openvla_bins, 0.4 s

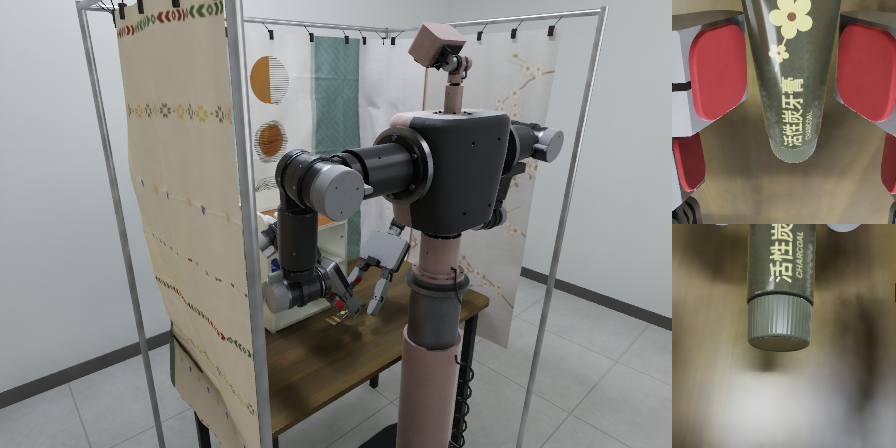R 69 269 1405, -47 87 -17, -70 -25 67, 106. L 41 288 1383, 38 71 60, -65 -26 72, 25. Camera 805, 0 -94 -34

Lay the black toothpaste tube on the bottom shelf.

130 132 131 128 130 128 255 128 128 128 128 128 128 58
